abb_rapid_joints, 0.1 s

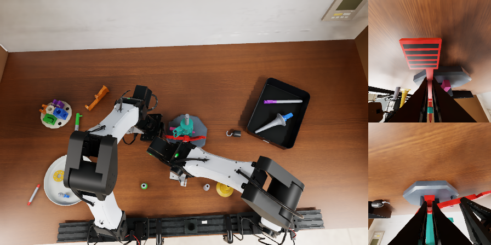R joints 57 107 67 -39 26 -112, 260 18 59, 46 -9 -88, 22 98 1, 11. L joints -13 112 70 -47 26 -91, 319 94 40, -9 -44 -89, 97 -23 1, 8. Camera 30 31 903, 37 -2 -93, -5 -100 0
T_ROB_R: MoveAbsJ [57.3,107.2,66.9,-39.2,26.4,-112.1], vmax, fine, tool0;
T_ROB_R: g_MoveTo 10.8;
T_ROB_L: MoveAbsJ [-13.1,111.8,70.3,-46.6,25.9,-90.9], vmax, fine, tool0;
T_ROB_L: g_MoveTo 8.2;

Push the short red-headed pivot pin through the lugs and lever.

T_ROB_R: MoveAbsJ [57.2,107.6,67.4,-39.7,26.6,-112.1], vmax, fine, tool0;
T_ROB_R: g_MoveTo 0.0;
T_ROB_L: g_MoveTo 0.0;
